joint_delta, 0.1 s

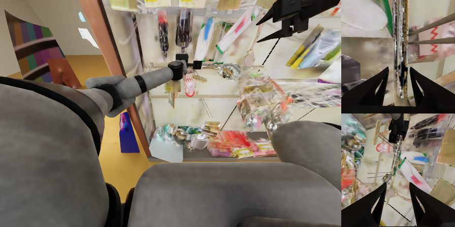R joints -1 86 61 -128 26 3 -72, 501 -257 253, 74 35 -57, 52 25 82, 52. L joints -60 20 -54 -93 -28 42 -23, 709 -21 74, 92 -23 -33, -33 3 -94, 49. Torso joints 548. Base. Camera 65 61 289, 70 0 -71, -1 -100 0

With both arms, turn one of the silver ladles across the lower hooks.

R500500500500500500500499 L501490503516497492501499 B500500500
